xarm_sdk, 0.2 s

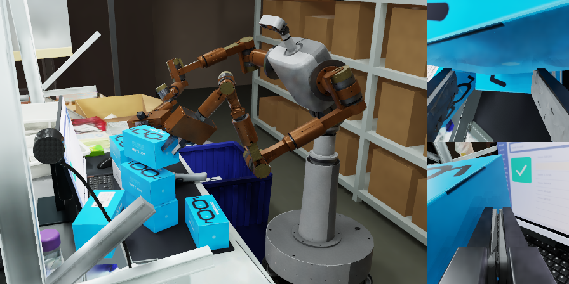R 731 152 763, 69 71 -14, 68 -70 -22, 0. L 655 368 765, 58 -31 -75, -81 -33 -49, 40. Camera 979 1677 1279, -32 -88 -34, -94 34 0
right.set_servo_cartesian([731.1, 152.1, 762.9, -121.9, -74.8, -12.9])
right.set_gripper_position(0)
left.set_servo_cartesian([655.2, 368.0, 765.1, -147.0, -26.3, -83.7])
left.set_gripper_position(407)

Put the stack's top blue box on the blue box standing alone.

right.set_servo_cartesian([719.4, 147.1, 764.2, -117.8, -74.6, -15.0])
right.set_gripper_position(5)
left.set_servo_cartesian([646.5, 360.3, 765.4, -147.0, -26.7, -84.2])
left.set_gripper_position(406)
